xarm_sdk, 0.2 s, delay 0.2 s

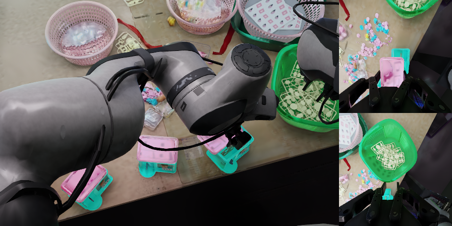R 363 -452 213, -1 -1 -100, -91 -42 2, 37. L 353 -219 125, 3 0 -100, -91 -40 -3, 72. Camera 67 -2 955, 41 -12 -90, -27 -96 0
right.set_servo_cartesian([362.9, -451.9, 213.0, 179.0, -0.1, -65.1])
right.set_gripper_position(356)
left.set_servo_cartesian([353.1, -218.6, 125.0, -178.4, -0.5, -66.2])
left.set_gripper_position(688)

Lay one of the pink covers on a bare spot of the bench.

right.set_servo_cartesian([352.6, -396.6, 194.6, 180.2, 0.2, -67.0])
right.set_gripper_position(272)
left.set_servo_cartesian([349.4, -157.6, 131.2, -180.2, 0.1, -62.4])
left.set_gripper_position(304)
